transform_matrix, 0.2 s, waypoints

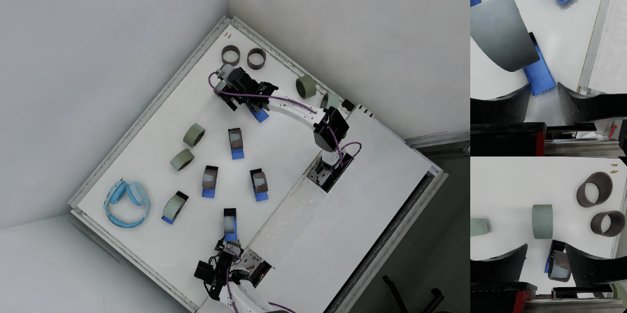R 496 -276 119, 61 -1 -79, 0 -100 1, 87. L 125 218 23, 25 -78 -57, -95 -30 -1, 59. Camera 292 -6 1184, 4 -6 -100, -78 -62 1
right matrix: 0.791 -0.003 0.611 0.496 0.004 -1.000 -0.010 -0.276 0.611 0.010 -0.791 0.119; gripper: 0.087
left matrix: 0.166 -0.953 0.254 0.125 -0.542 -0.304 -0.783 0.218 0.824 -0.008 -0.567 0.023; gripper: 0.059

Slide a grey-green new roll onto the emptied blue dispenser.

right matrix: 0.758 -0.016 0.652 0.505 -0.011 -1.000 -0.011 -0.272 0.652 0.002 -0.758 0.126; gripper: 0.086
left matrix: 0.171 -0.953 0.251 0.125 -0.544 -0.304 -0.782 0.218 0.822 -0.003 -0.570 0.022; gripper: 0.030
